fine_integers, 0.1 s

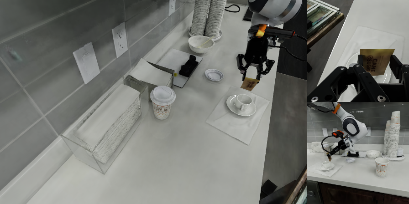R 431 -41 126, -44 71 -55, 85 53 0, 46. Camera 271 601 576, 51 -43 -74, -64 -77 1
43073,-4126,12603,-10777,-19316,-5739,4592

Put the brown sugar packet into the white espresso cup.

40894,-1108,12510,-10949,-19337,-5761,631
